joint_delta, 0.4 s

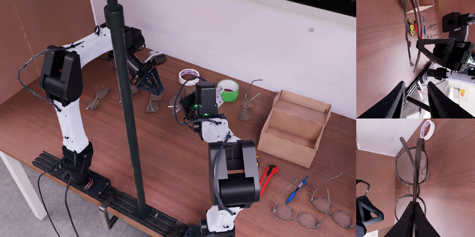R joints 35 78 48 1 -12 65, 316 24 220, 57 68 -47, -5 -54 -84, 4. L joints 0 94 84 -81 55 15, 289 116 258, 1 -82 -57, -26 -55 79, 31. Camera -430 -374 1021, 60 35 -72, 50 -87 0

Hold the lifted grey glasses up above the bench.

R492454448522473509496 L462491469549489406499
